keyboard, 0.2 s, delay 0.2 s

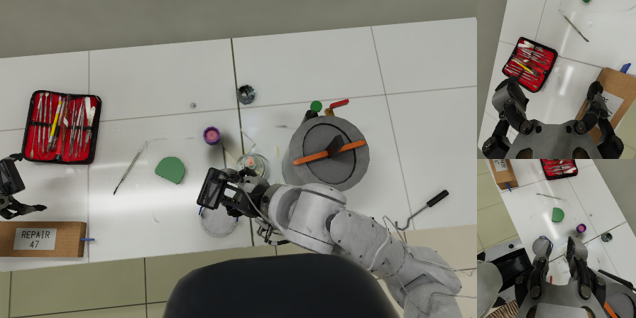R -37 781 151, -68 64 35, 34 -14 93, 31. L -473 863 176, 52 70 49, 41 30 -86, 116. Camera 993, 0 97 26, 100 0 0

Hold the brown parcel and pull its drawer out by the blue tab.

R> a25 f11 s12 k2 q3 l1 x1 L> a10 f10 s19 k3 e4 j2
